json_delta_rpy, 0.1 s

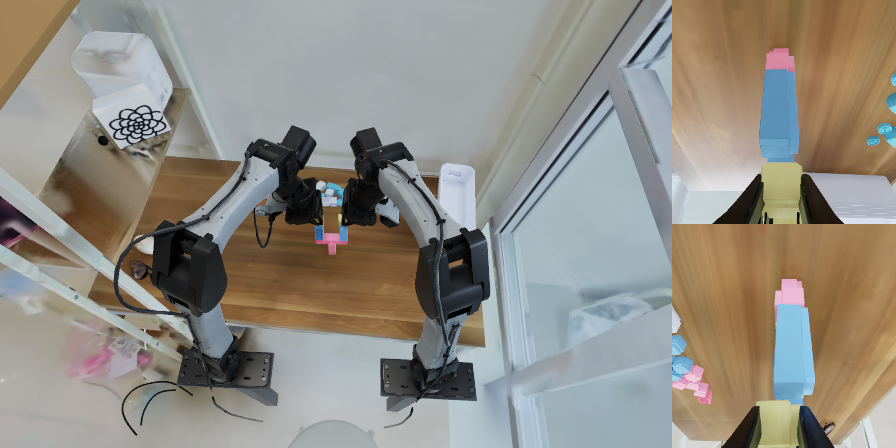R 321 -33 165, 1 38 -92, -100 -1 -2, 19. L 315 33 169, 2 -38 -93, 100 0 2, 18. Camera -138 -39 943, 49 3 -87, 5 -100 -1

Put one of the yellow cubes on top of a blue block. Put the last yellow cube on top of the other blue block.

{"right": {"grip": 0.13}, "left": {"position": {"x": -0.5, "y": 0.3, "z": -0.5}, "rotation": {"roll": 0.1, "pitch": 0.1, "yaw": -0.1}, "grip": 0.14}}
